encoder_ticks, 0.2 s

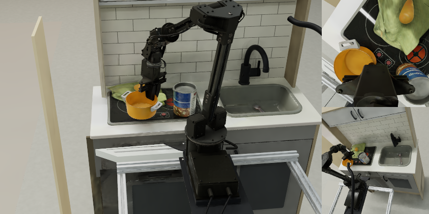R joints 28 -9 43 6 53 -17, 194 110 138, 2 9 -100, 66 -75 -6, 4. Camera -827 203 719, 85 -10 -52, -11 -99 0
2361,1940,2535,2116,2649,1850,4

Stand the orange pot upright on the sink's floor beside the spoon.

2361,1930,2530,2103,2654,1870,0
